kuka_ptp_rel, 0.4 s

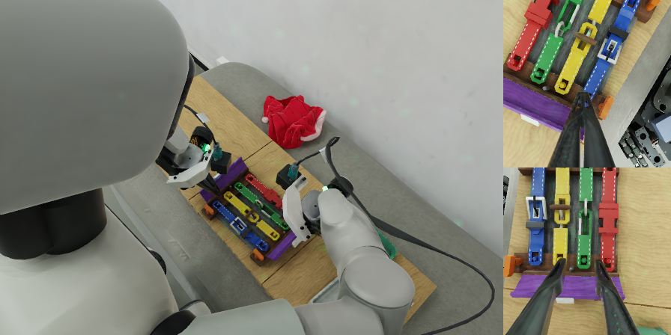R joints -77 -36 106 14 61 35 15, 294 -59 122, -1 60 -80, 100 0 -1, 27. L joints -84 44 -126 -20 -78 13 14, 235 73 113, 23 -50 -83, -90 -43 1, 0. Camera 22 -224 755, 40 38 -84, 69 -73 0

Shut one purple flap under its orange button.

R: GRIP(28.0)
L: PTP_REL {A1 2.88, A2 0.31, A3 0.97, A4 -8.01, A5 -3.00, A6 15.05, A7 1.22}
